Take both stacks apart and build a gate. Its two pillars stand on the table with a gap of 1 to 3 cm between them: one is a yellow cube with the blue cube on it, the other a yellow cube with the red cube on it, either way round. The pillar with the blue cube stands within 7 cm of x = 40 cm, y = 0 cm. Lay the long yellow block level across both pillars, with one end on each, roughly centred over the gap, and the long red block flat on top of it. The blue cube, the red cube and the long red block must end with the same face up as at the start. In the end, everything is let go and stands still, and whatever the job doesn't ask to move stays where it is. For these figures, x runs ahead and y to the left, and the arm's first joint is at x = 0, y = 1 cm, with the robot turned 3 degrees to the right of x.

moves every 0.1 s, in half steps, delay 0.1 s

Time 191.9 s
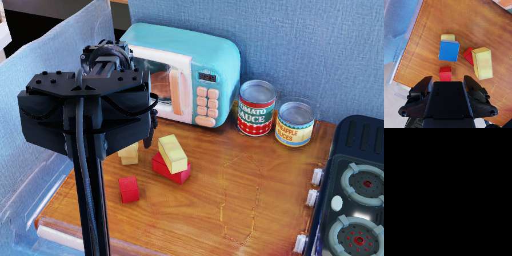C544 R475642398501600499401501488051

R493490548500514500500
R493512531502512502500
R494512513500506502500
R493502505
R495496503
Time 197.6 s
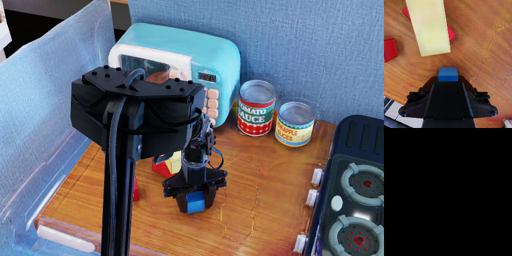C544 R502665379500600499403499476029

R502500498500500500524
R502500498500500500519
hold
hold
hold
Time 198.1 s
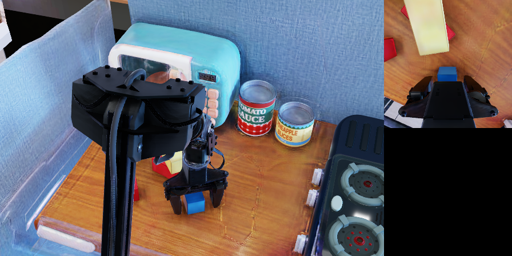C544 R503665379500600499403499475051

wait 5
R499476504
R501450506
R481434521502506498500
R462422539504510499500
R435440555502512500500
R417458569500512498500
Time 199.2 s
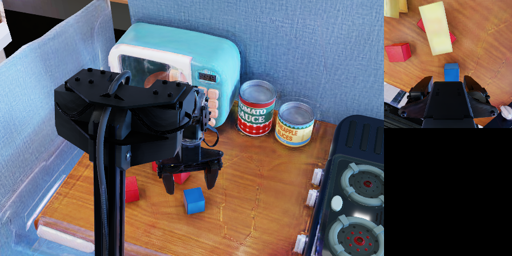C544 R498652384499600499401499485051

R407474573498510498500
R405486573498512500500
R414502564498512500500
R425510556500512498500
R450520537500510500500
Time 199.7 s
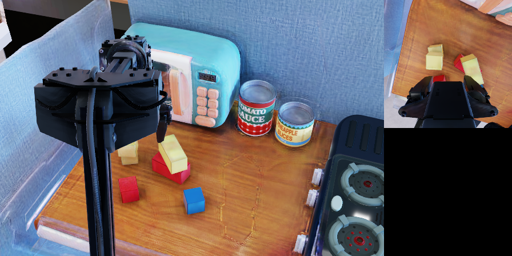C544 R476648402500600500400500499051

R468526524502508500500
R484518512
R493504505
R495500503
R495498503
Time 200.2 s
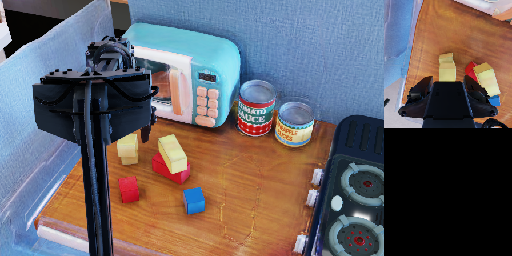C544 R474651403500600498400500502051

R495498503
R495498503
R497498504
hold
hold
hold
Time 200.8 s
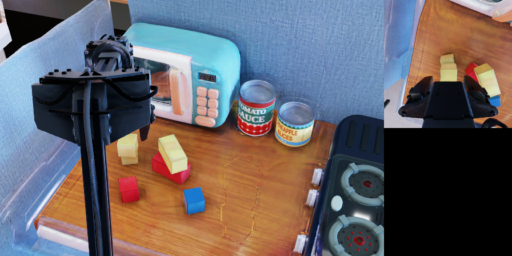C544 R474651404500600499400500503051

hold
R501524496
R501546492498500500500
R501546492
R501538492
R501520494
R501508494
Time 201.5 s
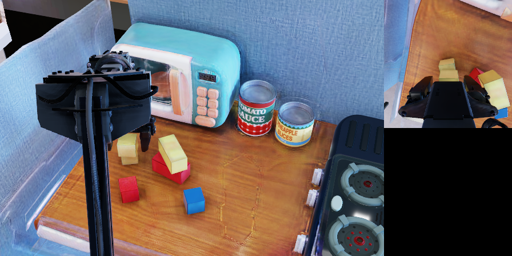C544 R474659404500600500400500503051

R500504498
hold
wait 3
R500500498500500500460
R500500498500500500460
R500500500500500500464
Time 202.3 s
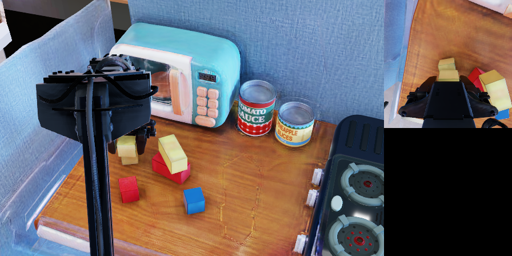C544 R474659403500600499400500503030

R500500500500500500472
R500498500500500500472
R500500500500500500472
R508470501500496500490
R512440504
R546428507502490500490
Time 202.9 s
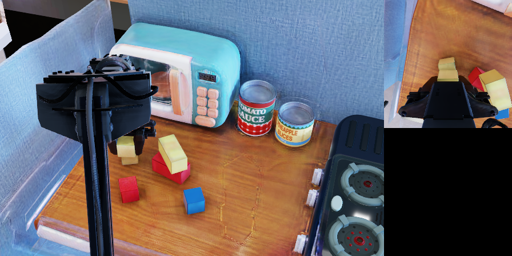C544 R474657402500600496400500502030

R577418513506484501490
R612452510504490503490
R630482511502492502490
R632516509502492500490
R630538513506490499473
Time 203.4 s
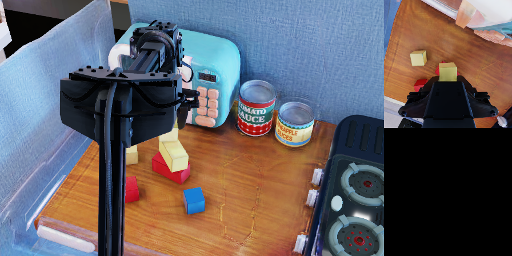C544 R501648405500600499401500484004

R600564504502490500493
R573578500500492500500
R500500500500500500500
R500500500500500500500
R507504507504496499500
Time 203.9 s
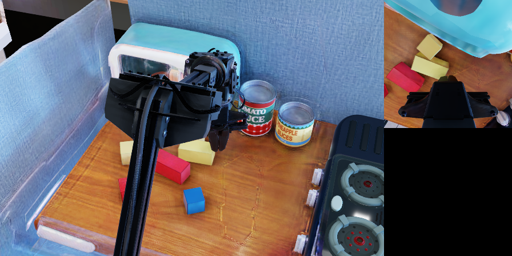C544 R510656406501600501402501480000

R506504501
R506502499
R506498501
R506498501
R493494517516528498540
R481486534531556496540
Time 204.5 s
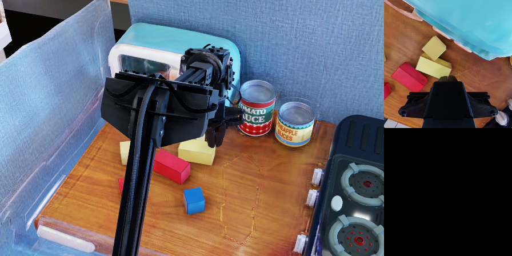C544 R511657408502600505401502488011

R469494550533564497540
R462496569535562493520
R464512551527546494506
R472520526519536497500
R487516508508518499500
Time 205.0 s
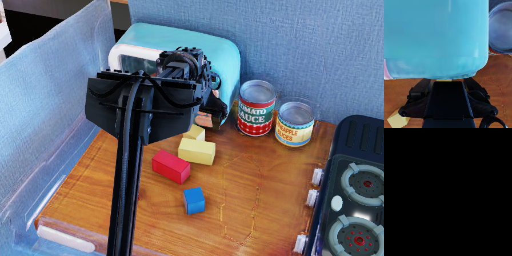C544 R505657420514594530410500543051

R494510499
R498504498
hold
hold
hold
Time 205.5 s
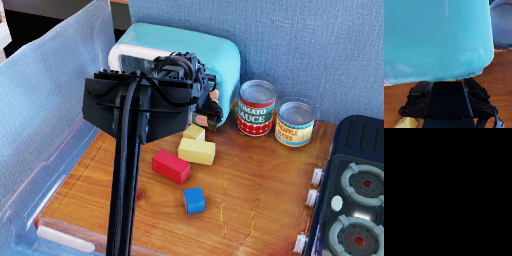C544 R505658420514594531410499544051

hold
R498524500
R498544500
R499548496
R499538496
R498520498
R498506498
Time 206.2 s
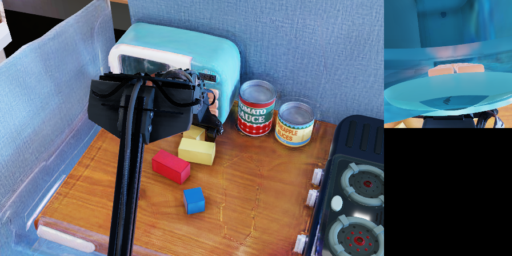C544 R505666420514594530409500542051

hold
hold
hold
hold
R500500502500502500460
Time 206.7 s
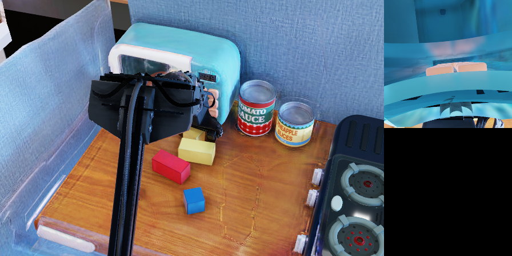C544 R505666420514594530410500543051

R500500502500502500460
R498500500500500500464
R500500500500500500472
R500498502500500500472
R500500500500500500472
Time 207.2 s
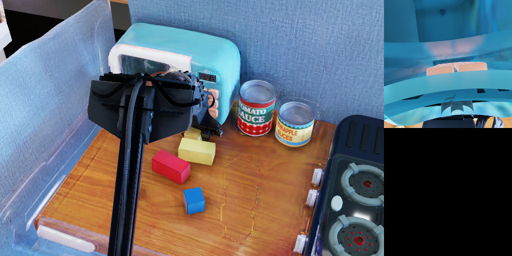C544 R505666420514594530410500543030

R500474502
R497446506502502502490
R502422502
R512398502
R537424471506512499490
R559460440507524497490
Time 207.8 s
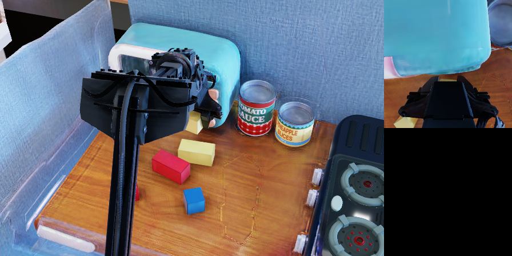C544 R506651416515594529412500547029

R572494419502528498490
R574508418500528498490
R572520419500530498490
R570526421502528500490
R561534426500528500490
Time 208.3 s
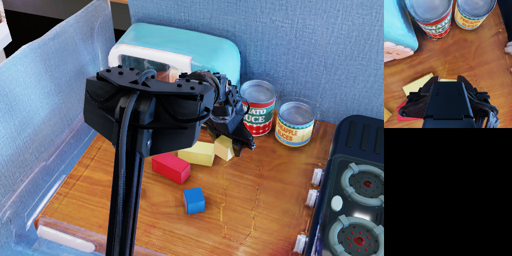C544 R521656398521594525423500564029

R559538430498530500490
R537532451498524502490
R525528467498520502490
R512524486500510500490
R503526490
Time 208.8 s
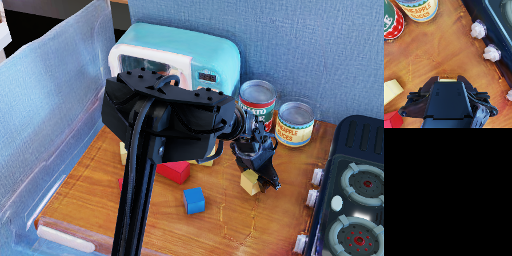C544 R530663388526594522436500577029

R503520494
R503516494
R503508496
R503504496
R503502496
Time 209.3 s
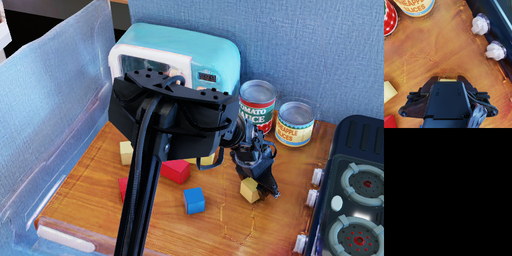C544 R530665388526594521436500577029

R503502496
R503500496
R503502496
R503500496
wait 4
R500500500500500500523
R500500500500500500523
R502500500500500500518
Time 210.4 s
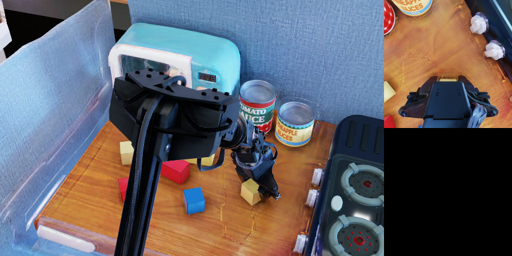C544 R530666387526594521437500578049

hold
hold
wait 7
R500472502
R499444504500502500500
R478422513498488502500
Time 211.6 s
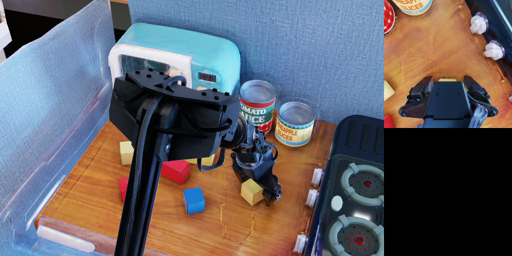C544 R530664386525595519437501578050

R454406524495470503500
R416428538493456505500
R380458549489448506500
R364492549485442508500
R360510546483440508500
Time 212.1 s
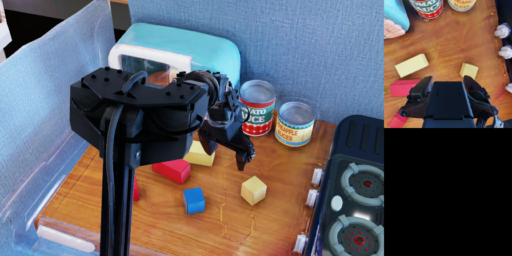C544 R507650396513598516411505545050

R362520543481442507500
R361528541480442509500
R377528537482442510500
R393528529480442509500
R427528518483454508500
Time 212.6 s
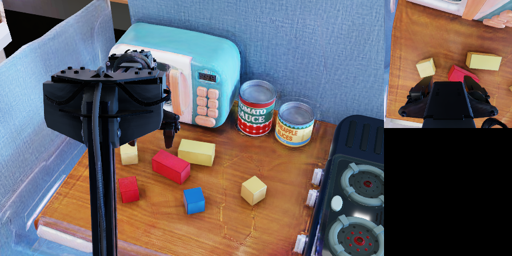C544 R480655404502600504400502500050

R454526512487464504500
R475514504493480503500
R490504501498494502500
R496498499
R496498499
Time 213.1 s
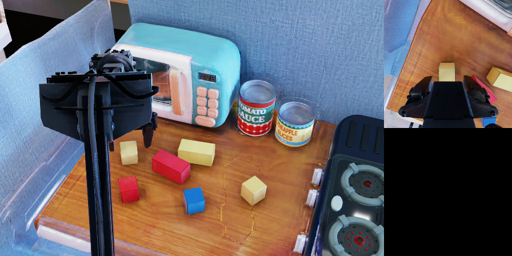C544 R474659406500600499401500485050

R496496499
R496498499
R496498501
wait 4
R500524500
R500546500504500501500
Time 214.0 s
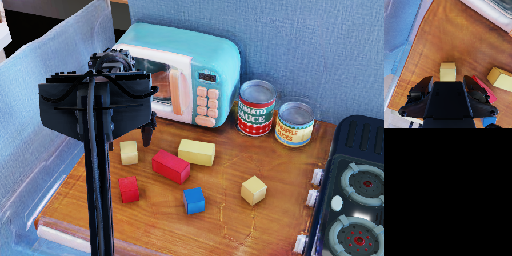C544 R474659406500600498401500484050

R501548496
R501536494
R501520496
R500508498
hold
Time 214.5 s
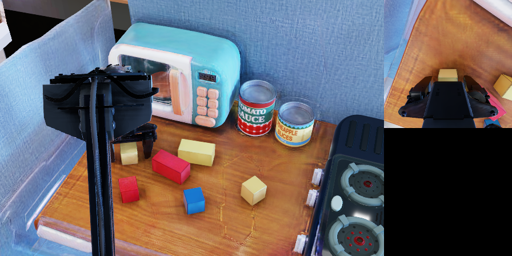C544 R474666406500600499401500484050

hold
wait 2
R500502498500500500460
R500502498500500500460
R500502500500500500464
R500502500500500500473
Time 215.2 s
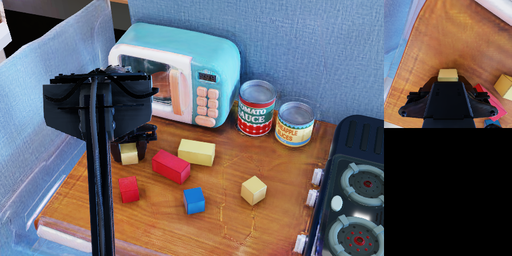C544 R474666406500600499401500484028

R500500500500500500473
R502500500500500500473
R502474500
R499446504
R527434496500492500490
R554422490502484500490
R581438483504482503490
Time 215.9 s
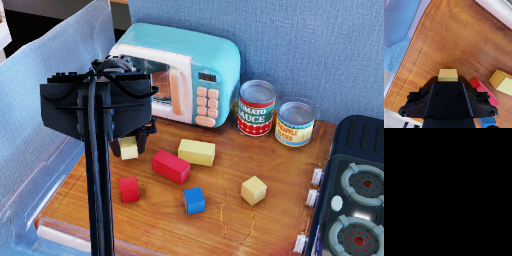C544 R476657405500600498403499475028

R606460479504482503490
R612480480504482501490
R614490482506482499490
R612510478504482501490
R611526472500482502490
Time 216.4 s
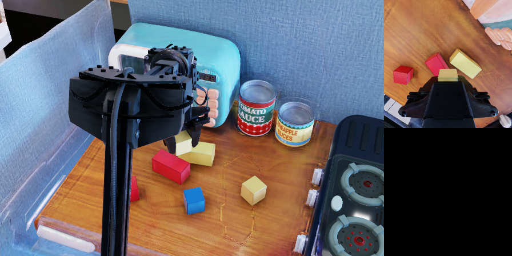C544 R502654399500600499412499452028

R599536474500482500490
R584540480500482500490
R553538485500486500490
R528534490500490500490
R513524496
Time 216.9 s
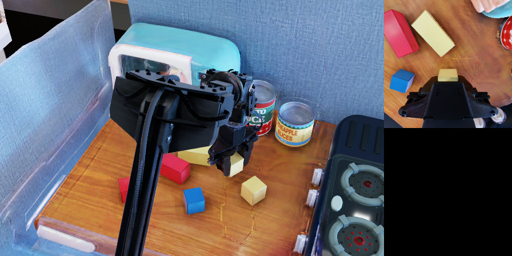C544 R519662395500600500421500438028

R505522497
R500518498
R500514498
R500506498
hold
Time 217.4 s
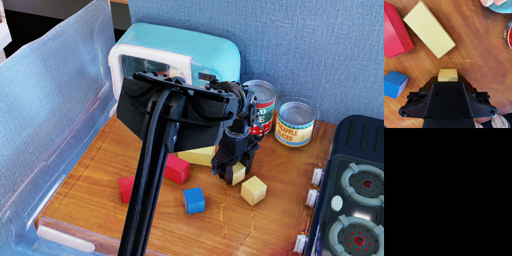C544 R519666395500600500422500438028

hold
hold
R502498500500500500524
R502498500500500500524
R502500500500500500519
hold
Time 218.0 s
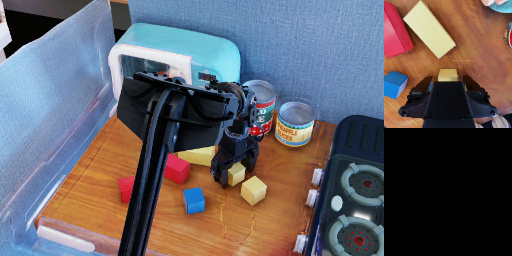C544 R519666395500600500422500438051

hold
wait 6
R500474500
R502450502
R489438490498506500500
R476424482500512498500
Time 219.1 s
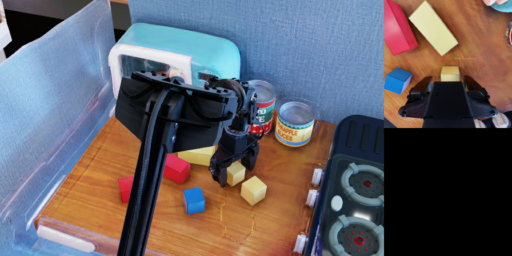C544 R518661394499600498421498438051

R451444463505526497500
R431470444505534497500
R431496446503534496500
R440510453503534496500
R462524468500528498500
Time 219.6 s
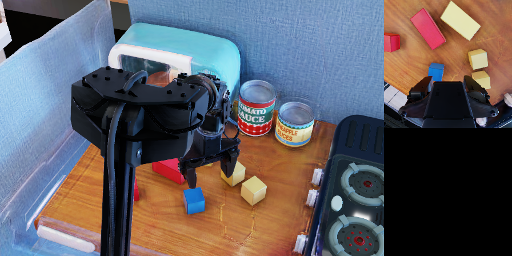C544 R505656381499600499406499467051

R480530483498522500500
R493518493498512500500
R496504497
hold
R496502497
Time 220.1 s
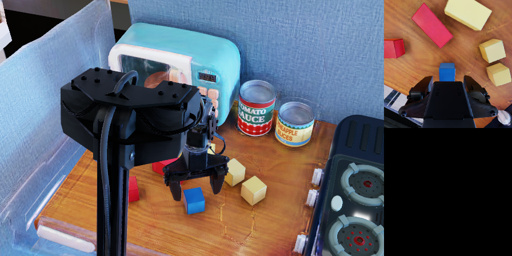C544 R503658380499600500403499476051

R498502498
hold
hold
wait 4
R500522500
R498542498
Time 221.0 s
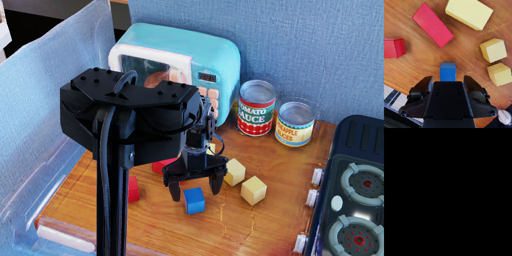C544 R503661380500600501403500476051

R499544494
R499534496
R500518500
R498506498
hold
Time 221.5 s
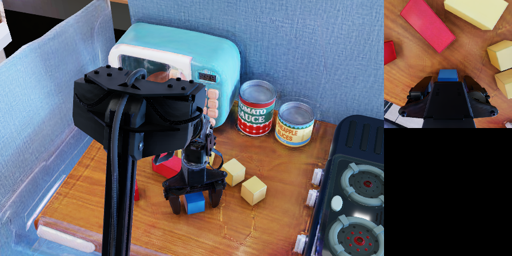C544 R502666379499600499403499476051

hold
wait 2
R500500502500500500460
R500500500500500500460
R500498500500500500464
R500500500500500500473
